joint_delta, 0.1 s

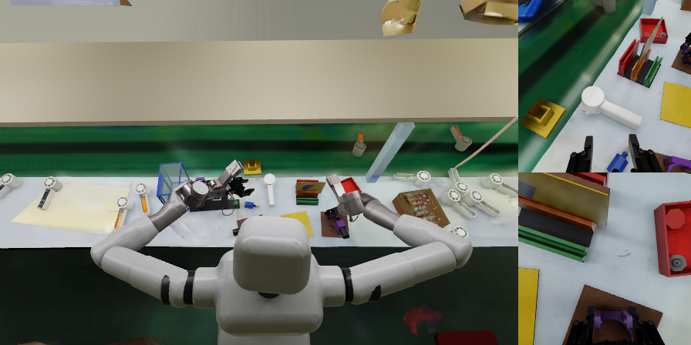R joints 93 75 -122 -114 108 41 -31, 376 -307 38, 28 7 -96, 27 -96 0, 41. L joints -51 61 66 -115 -61 32 -12, 443 64 171, 41 -71 -57, -87 -50 -1, 44. Camera -139 25 1234, 52 -1 -85, -1 -100 0

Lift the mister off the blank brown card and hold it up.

R516508508489520524488459 L512509495502468486498499
